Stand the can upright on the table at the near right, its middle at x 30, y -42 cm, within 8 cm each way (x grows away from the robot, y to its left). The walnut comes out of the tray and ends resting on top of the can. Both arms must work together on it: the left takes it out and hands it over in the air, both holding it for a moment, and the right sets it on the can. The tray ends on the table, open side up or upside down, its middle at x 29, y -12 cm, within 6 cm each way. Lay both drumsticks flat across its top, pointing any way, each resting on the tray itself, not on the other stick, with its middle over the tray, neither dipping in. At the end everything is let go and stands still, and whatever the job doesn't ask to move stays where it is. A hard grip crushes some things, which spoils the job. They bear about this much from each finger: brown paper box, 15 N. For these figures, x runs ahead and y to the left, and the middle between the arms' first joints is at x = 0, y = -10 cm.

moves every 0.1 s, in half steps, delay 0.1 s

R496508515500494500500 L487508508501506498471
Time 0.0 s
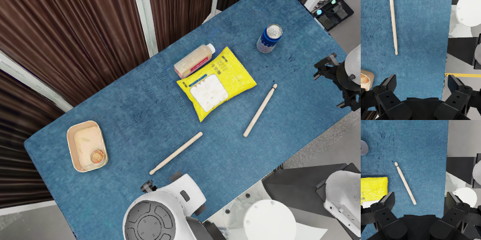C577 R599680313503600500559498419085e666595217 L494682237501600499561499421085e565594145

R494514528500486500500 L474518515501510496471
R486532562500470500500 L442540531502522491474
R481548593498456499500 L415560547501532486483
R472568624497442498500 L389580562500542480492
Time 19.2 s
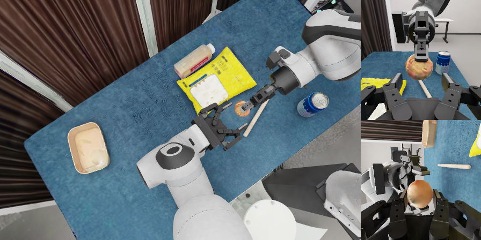C577 R547703305422527444522596516040e626592269 L541704300579527556558499419065e528593199

R589490539509500484490 L339494445469478502472
R615494540525502466490 L335510457459472502475
R629500534538502449490 L336518470454472501484
R638502523548502439490 L333526480450470503493
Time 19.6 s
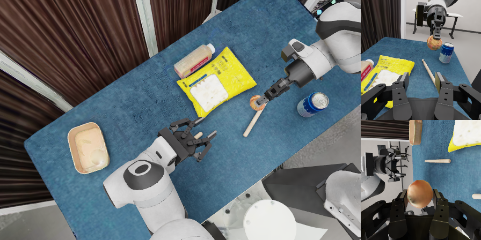C577 R564706312430547447539588527040e636590266 L516705291571538559568485428037e526592194

R637498510552502437490 L328530486450470503500
R639500504555504436490 L324536488450470503500
R640508502557502437490 L320542491449470502500
R640516502556502435490 L317548491449470502500
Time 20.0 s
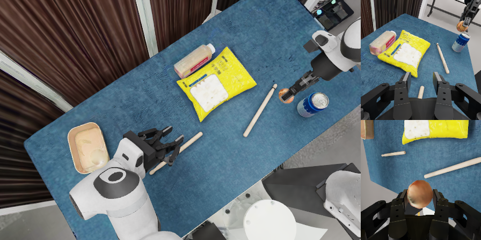C577 R587708318456583465567556548040e657588252 L492707286561555558578470446038e522593193

R640524502555502433490 L314552491449470502500
R626526502548502439490 L314552491449470502500
R613526499542502447490 L312554492449470502500
R585524496531500461490 L310554493449470502500
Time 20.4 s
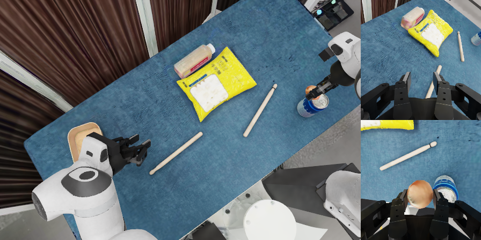C577 R607710321487599490580516558040e665590237 L467712281551570550586460468038e515597197

R565522493523500470490 L310554493449470502500
R538518489513500482490 L308554494449470502500
R521514488506500489490 L308554494450470500500
R510512487 L310554493448472499500
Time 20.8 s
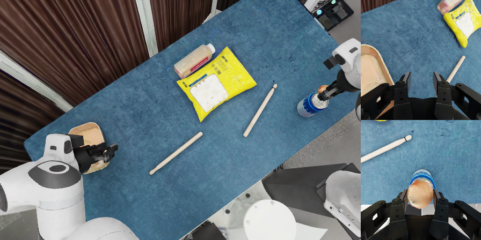C577 R615711322499600500581501558040e664591230 L441717277542583538590457494038e505605204

R506510489 L310556491450472497500
R506510489 L316554493451472499500
R506510489 L323554493453474500500
R506510489 L354550498461480499500
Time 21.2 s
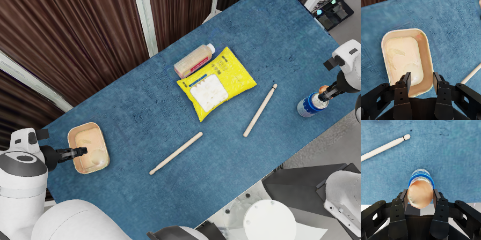C577 R615711322500600501581500558040e664591229 L417722273537590522589459519038e494618211

R503508492 L382544502470484497500
R501504496 L421536509481492498500
L448528509490496500500
L468520509
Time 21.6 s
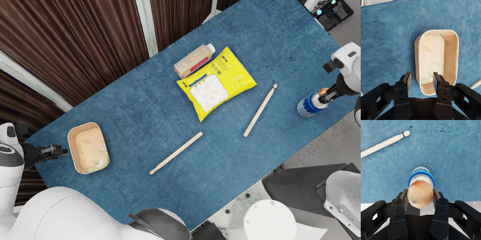C577 R616713320501600500581500558040e664591229 L404726272536592513588462530038e486630215

L480512507
L485508504
L486508502
L486508502
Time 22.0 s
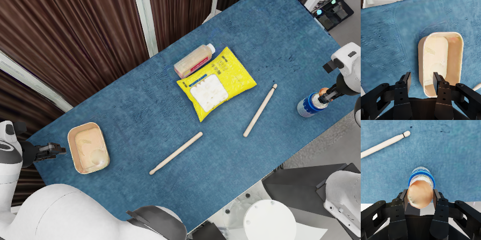C577 R615712321500600500581499558040e664591229 L403727272536593512587462530038e484634215

L489504504
L492500507
L497496508
L501494506
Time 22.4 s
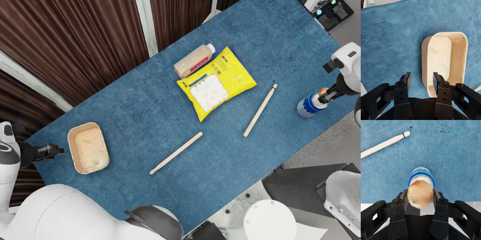C577 R615712321500600500581499558040e664591229 L402728273536593512588462530038e483636215

L503496502
hold
hold
hold
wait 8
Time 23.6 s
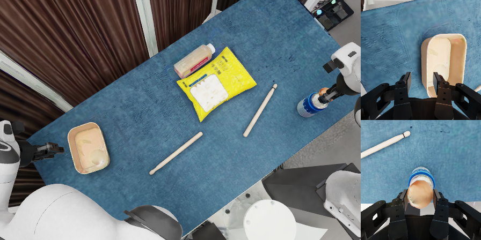C577 R615712321500600500581499558040e664591229 L402728273536593512587462530038e483636215

hold
L500496500
L500496500
hold
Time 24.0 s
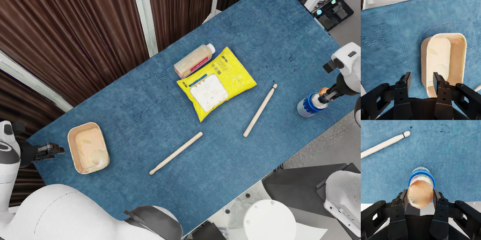C577 R615712321500600500581499558040e664591229 L402728273536592512587462530038e483636215

hold
hold
hold
hold
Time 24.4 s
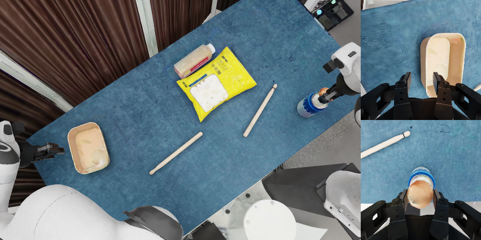C577 R615712321500600500581499558040e663591229 L402727273536592512587462530038e483636215

R503516500 L507516500
R504532498 L516528499500498500500
R505544496 L526550502
R505550496 L535564504
R506542499 L534566508
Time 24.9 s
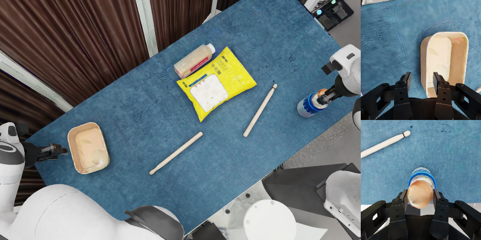C577 R615716320500600501581500558040e662590231 L405733273536592512587462531038e484635215

R504530501 L531560508
R505522504 L521546508
R505516504 L515538506
R503512502 L506524505
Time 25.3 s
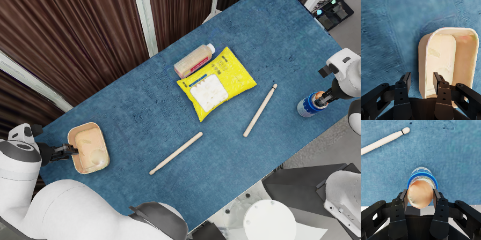C577 R616719320500600500581500558040e661589233 L409741273537592511587462532038e485635217

R503510502 L501516506
R503508502500500500530 L498510506
R503508502500500500530 L497506508
R504508501500500500530 L497504508504500501471
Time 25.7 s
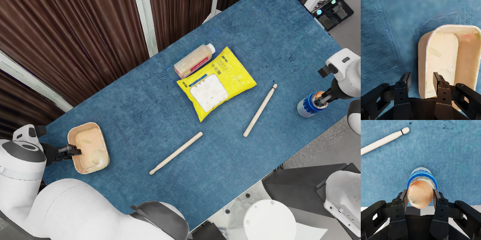C577 R616720320500600500581500558048e660589234 L410743273537592511587462532038e485635217

R503506500500500500522 L497504508504500501471
R503504500500500500514 L495504506504500501474
R500502500500500500506 L497504508504500501483
R500484500 L498504506504500501492
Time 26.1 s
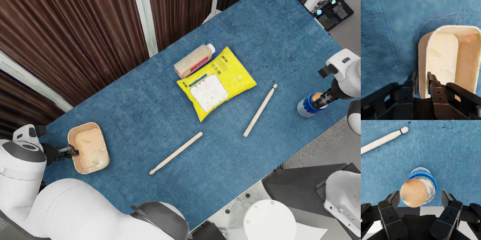C577 R616720320500600500581500558070e660589234 L410743274536592512587462531009e485635217

R500466500 L498504503
R500434500 L497504500
R500402500
R498378499 L498488499
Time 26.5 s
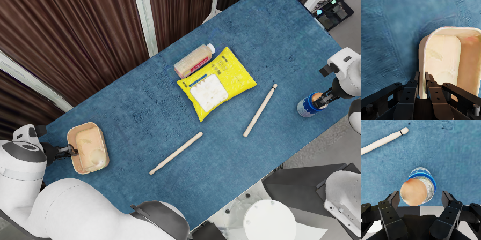C577 R616716321500600500582500558070e662590231 L410743274536592513587461531009e485635217

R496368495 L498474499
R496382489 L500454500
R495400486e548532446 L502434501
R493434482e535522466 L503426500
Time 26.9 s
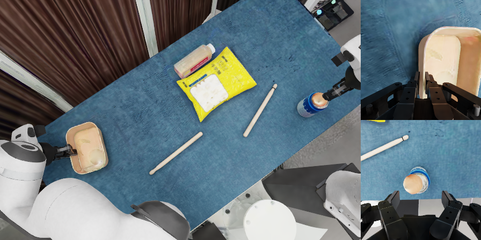C577 R617700322500600502581498558070e668594223 L409741275535593514588462530009e486634217

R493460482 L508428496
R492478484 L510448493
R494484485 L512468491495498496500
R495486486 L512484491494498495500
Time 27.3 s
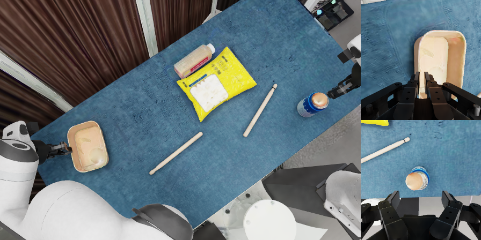C577 R617697322500600503582498558070e670595220 L408732275534593515588463529009e487631216

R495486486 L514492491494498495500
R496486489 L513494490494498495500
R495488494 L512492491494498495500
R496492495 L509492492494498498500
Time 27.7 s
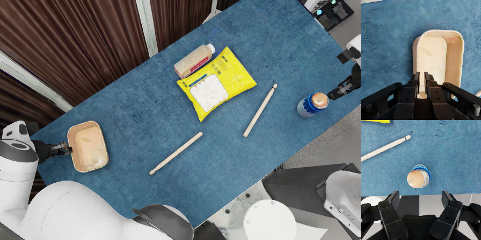C577 R616696320501600501581499558070e671596220 L409733275536592515587461530009e487630216

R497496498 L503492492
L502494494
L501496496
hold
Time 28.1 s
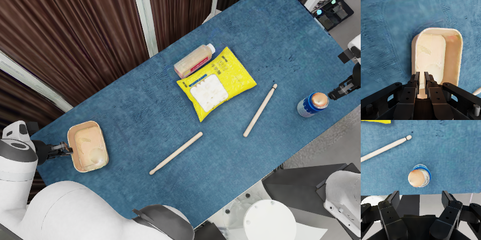C577 R616695320501600501581499558070e672596219 L410731274536592513587462531009e487630216

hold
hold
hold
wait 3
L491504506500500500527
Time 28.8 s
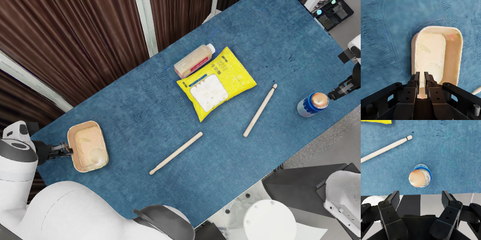C577 R616695320500600501582500558070e672596219 L410732274536592513587462532009e488630216

L483508512500500500527
L483524512502502494524
L484538511504502491516
L483554510505504486508
